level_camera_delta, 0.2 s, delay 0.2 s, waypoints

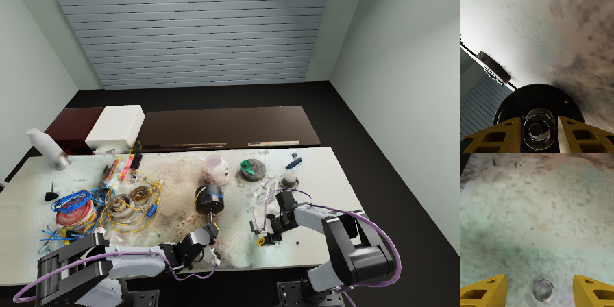R 95 812 293, -71 70 -7, -18 -9 98, 44. L -86 786 311, 37 57 73, -77 63 -10, 23. Camera 847, -1 75 67, 100 1 0

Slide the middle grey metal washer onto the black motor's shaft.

R500500500500500501501 L501501512500499501496
